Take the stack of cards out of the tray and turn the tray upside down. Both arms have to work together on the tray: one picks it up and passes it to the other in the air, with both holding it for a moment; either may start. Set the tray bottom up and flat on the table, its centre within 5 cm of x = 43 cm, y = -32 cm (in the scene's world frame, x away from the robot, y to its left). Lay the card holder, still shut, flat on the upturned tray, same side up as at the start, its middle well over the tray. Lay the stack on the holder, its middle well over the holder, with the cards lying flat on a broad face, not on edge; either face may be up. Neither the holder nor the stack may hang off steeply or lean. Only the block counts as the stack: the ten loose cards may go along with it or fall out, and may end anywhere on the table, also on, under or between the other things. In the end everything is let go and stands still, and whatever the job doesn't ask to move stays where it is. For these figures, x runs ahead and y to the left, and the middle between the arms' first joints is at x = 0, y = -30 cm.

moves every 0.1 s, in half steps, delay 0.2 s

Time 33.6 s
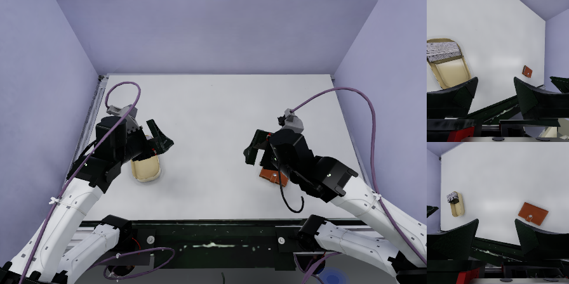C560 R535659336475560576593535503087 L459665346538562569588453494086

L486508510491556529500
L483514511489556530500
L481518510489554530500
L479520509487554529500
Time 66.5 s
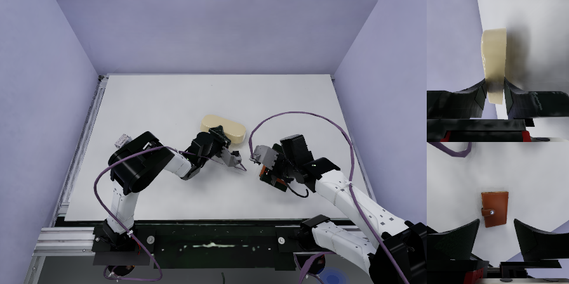C560 R558697335475587543540469586082 L510700380561532572485594471035

L498516495
L498516495
L498516495495500502490
L498514495495500502490
L498514495495500502490
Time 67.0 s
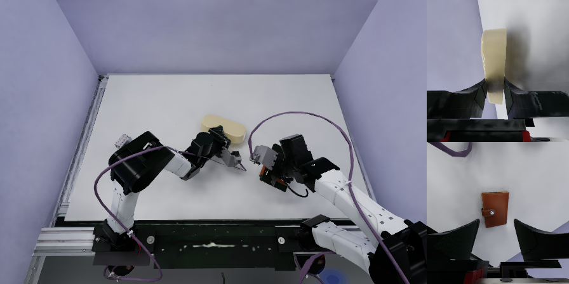C560 R557698335475587542539469587082 L510700380561532572485594471035

L498514495495500502490
L498514495495500502490
L498514495495500502490
L498514495
L498514495
L498514495
L498514495
L498512495
L497512497
R500508496 L497510497495500502538
R495518490500498500500 L497508497495500502538
R495526490 L500498500499500502532
R497524497 L502486505
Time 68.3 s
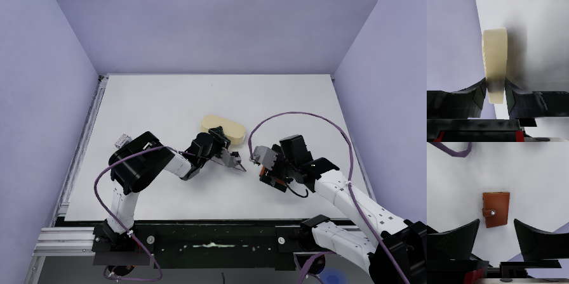C560 R557699334475587541539470587082 L509703379561534571485594468068

R497518507 L497488486497500503500
R497514514507502503500 L489486468492500505500
R498512516505502504500 L482486446484500509500
R500512517 L474484433481500510500
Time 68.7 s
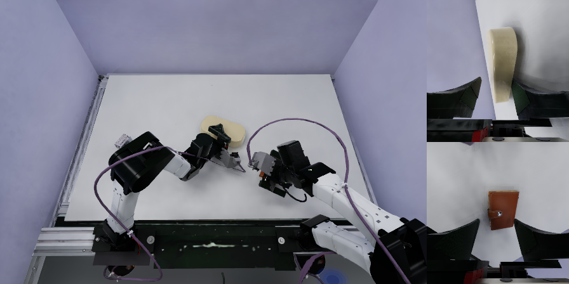C560 R557704332474588540538471588082 L509702378561535571485593467070

R504508525499502504500 L470466444484500509500
R507504528496500505500 L462448458488500508500
R511502534493500506500 L452426486496498505500
R511492540495498507500 L449402504502498501500
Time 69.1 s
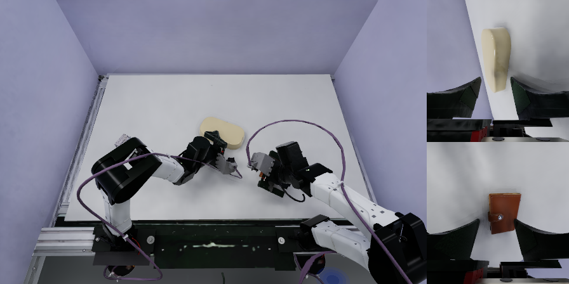C560 R557707332473589537539474588082 L503703368559547565480587455071

R508492535 L463398520510498495500
R507498528494496504500 L463384529508486490500
R506504519489496507500 L464382527502478488500
R506506517483496511500 L456378526494470487500
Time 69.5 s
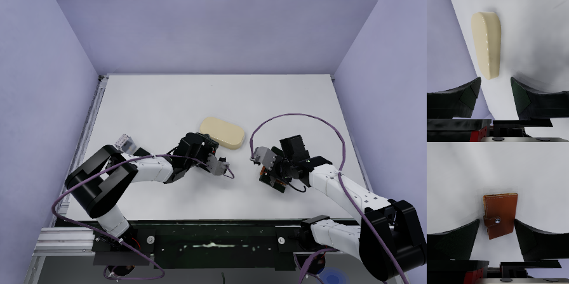C560 R558707336471589535541479589082 L493701365554558561477580445071

R504510512479496511500 L450362537495462485500
R503512510479494511500 L443360538495458485500
R503514510479494509500 L436370534492456486500
R504514508482494508500 L429384529489456489500
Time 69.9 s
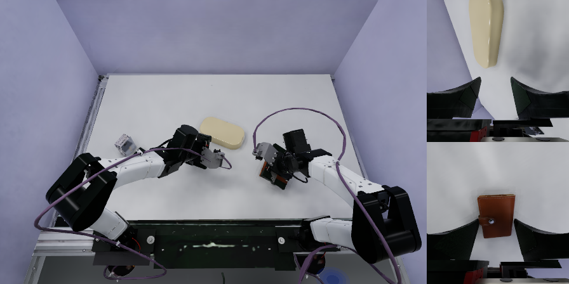C560 R558708338466591526543490590082 L485694363545567558487570430071

R504512506485494507500 L426388528488456491500
R504510506492494504500 L424392527489458494505
R504508506497494503500 L422392526491458495505
R500500500500500500500 L500500500500500500500
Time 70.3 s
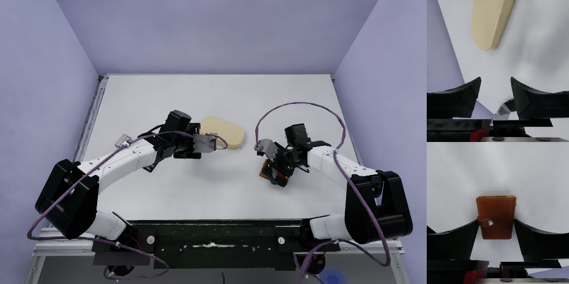C560 R558709338462591518543500590082 L474688363533578553504555416072

R500500500 L500500500500500500500
L516502504506508500500
L515460529517504496500
L522432549529504490500
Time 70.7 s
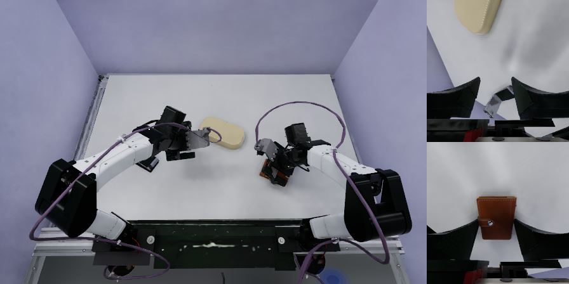C560 R558709338462591518543500590082 L467695356525588541508540409075

L523428553532504489500
L525428554532506489500
R500500500500500500482 L503412555524494488500
R500498500500500500482 L482398553516484487500
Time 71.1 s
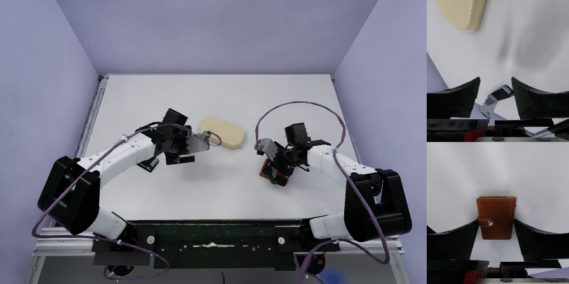C560 R558709338462591518543500590082 L467696356525588540509539408075

R500498500500500500484 L458390548505472487500
R500498500500500500484 L440406529491466490500
R500498500500500500485 L432426511479462492500
L429442501475462493500
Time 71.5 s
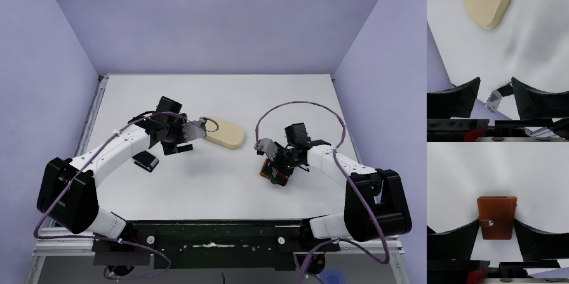C560 R558709338462591518543500590080 L463683363524586545522540411075

R500480500 L430462497469462493500
R500462500 L429476497466462494500
R488440510 L430482497466462494500
R476418523500498500490 L432482500468462494500
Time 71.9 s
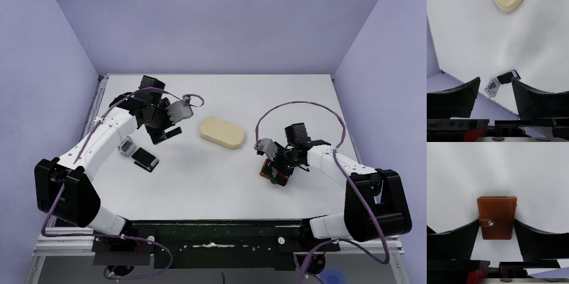C560 R558709338462591518543500590080 L451675364518591538542528413075

R458410544 L432486500471464493505
R449416549503496499490 L429490501471466493505
R462446533 L446494501479474494500
R461468530493500495490 L448498502479476494500
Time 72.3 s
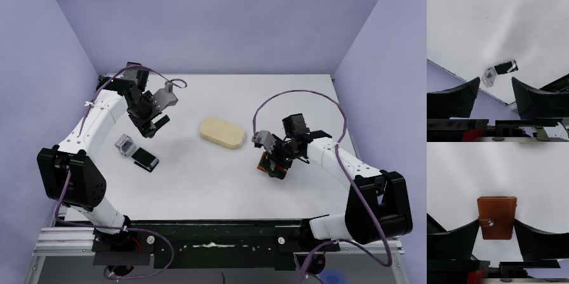C560 R552697344460590520541498591080 L440673365514596526560513421079

R459474536491502495490 L451502505479476494500
R457474540495502496490 L456500509483480494500
R448470553 L446508512482476496500
R448472553501502498490 L443514509481474495500
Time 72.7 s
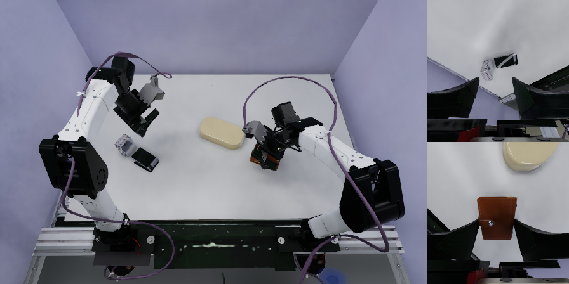C560 R544694349461591516538500592080 L432673365513598516571502429079

R453474551 L452512510482478496500
R447480555501500498490 L453516512484478496500
R445484554 L458516510486482497500
R451486550500500496490 L469512508489486496500
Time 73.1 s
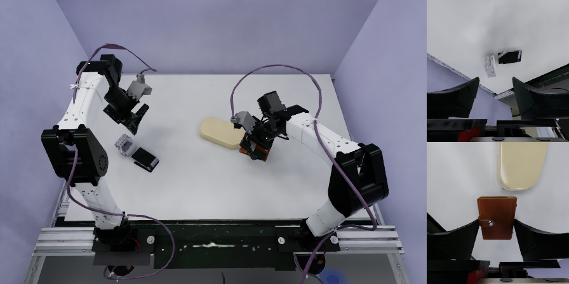C560 R536692357460590516538501593080 L423676367513599508580494440079

R445488554500498496490 L480506507489454494500
R445490556 L492500505488420493500
R453490551 L498496506488414493500
R448494553501498498490 L501494509486394493500
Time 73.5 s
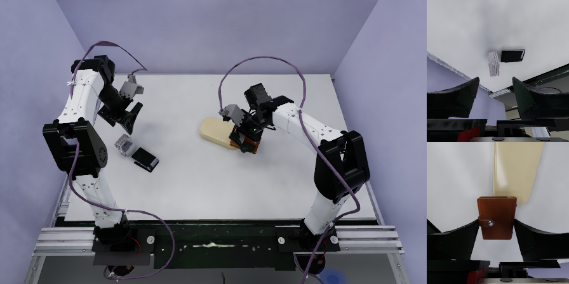C560 R526692365460591514536501593080 L420678367514599502589488456079

R452496548 L501496509486386493500
R455492545 L502496507486396493500
R459494540 L502496507488398493500
R469494531500500496490 L501498509487406495500
